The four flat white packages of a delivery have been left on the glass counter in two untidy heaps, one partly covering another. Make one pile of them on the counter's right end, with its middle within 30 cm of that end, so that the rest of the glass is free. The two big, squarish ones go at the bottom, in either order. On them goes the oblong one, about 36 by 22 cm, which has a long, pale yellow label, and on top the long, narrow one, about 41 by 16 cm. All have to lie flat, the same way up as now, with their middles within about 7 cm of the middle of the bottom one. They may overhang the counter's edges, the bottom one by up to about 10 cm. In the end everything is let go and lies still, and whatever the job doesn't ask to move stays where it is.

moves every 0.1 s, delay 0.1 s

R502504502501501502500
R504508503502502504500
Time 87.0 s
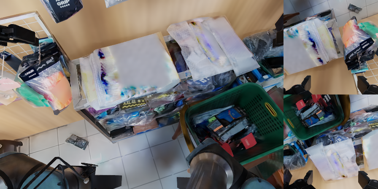C564 R598591330501588547400499505087 L417589335504588548400501505088

R509519508504504509500
R514529512506507513500
R521544518509510520492
R527556523512513526492
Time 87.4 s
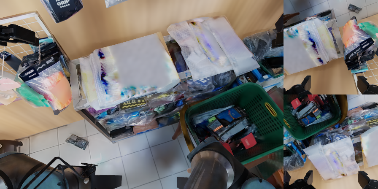C564 R600596332496587550401490508087 L417589335504588548400501505088

R532565527514515531487
R535571529516517534487
R537574531517518536485
R538576531517519536490
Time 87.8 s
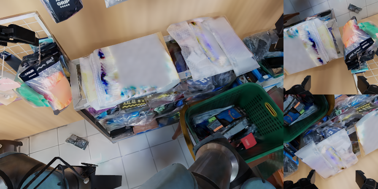C564 R608612339481577561409463518078 L417589335504588548400501505088

R538577531517519537487
R538577531517519537490
R538577531517519537487
R538577531518519537490
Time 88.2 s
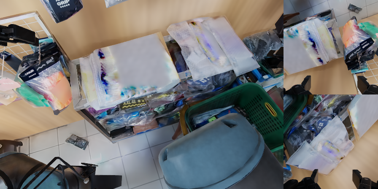C564 R617630347470560575428435524067 L417589335504588548400501505088

R538577531518519537487
R537577530518519537490
R537577530517518538488
R535573528516517536491
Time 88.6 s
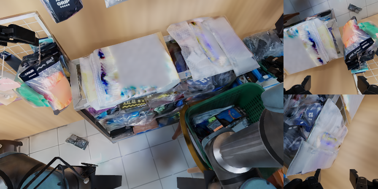C564 R627649355468538587456413522057 L417589335504588548400501505088

R526559521513513529493
R523553519512511525491
R516544515510509520493
R519539515509508518495
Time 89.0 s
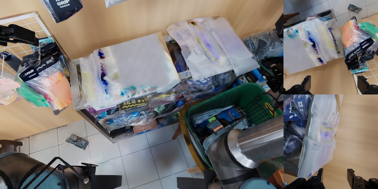C564 R635663361472521594480403515050 L417589335504588548400501505088

R513540513509507516495
R511549515510503515500
R510553515511501513500
R505552513510499510500
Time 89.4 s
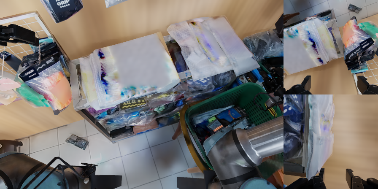C564 R640671365475511596493401509045 L417589335504588548400501505088

R501551511509498508500
R498549509508496506500
R496539506506497504500
R496528503504497502500
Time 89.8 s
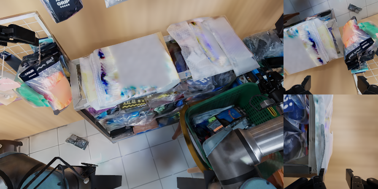C564 R641681367473502596499400502045 L417589335504588548400501505088

R497518502
R498510501
R499505500
R499503500
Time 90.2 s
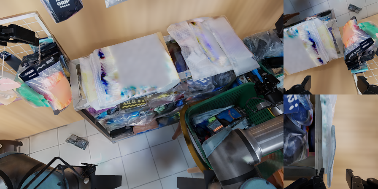C564 R640686368472500596500400500045 L417589335504588548400501505088

hold
hold
hold
hold
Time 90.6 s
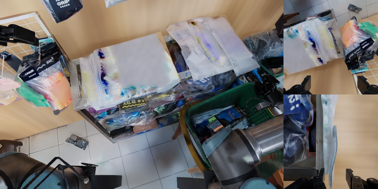C564 R640686368471500596500400500045 L417589335504588548400501505088

hold
R500499502
R499499504
R498499511
R497499516
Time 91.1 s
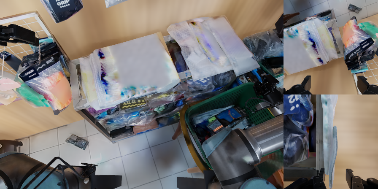C564 R640686369471500596500400500045 L417589335504588548400501505088

R495498524
R493498530
R493498531
R493498531
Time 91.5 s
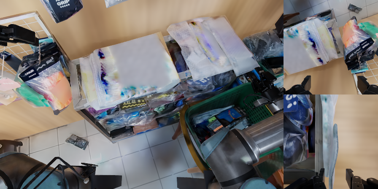C564 R638686374471500596500400500045 L417589335504588548400501505088

R495498525500501500460
R496498519500501500460
R498499513500501500460
R499499508
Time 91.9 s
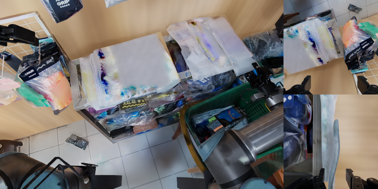C564 R637686380472500596500400500039 L417589335504588548400501505088

R500499505500500500461
R500499503500500500475
R500499502500500500490
R501498501500500500493
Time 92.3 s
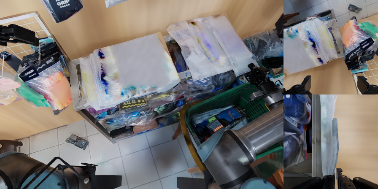C564 R637686381472500596501400500007 L417589335504588548400501505088

R501498500500500499493
R501499500500500499493
hold
hold
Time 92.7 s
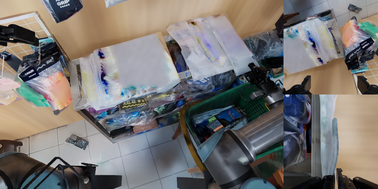C564 R637686381472500596500400500007 L417589335504588548400501505088

hold
hold
R499496499
R498492498
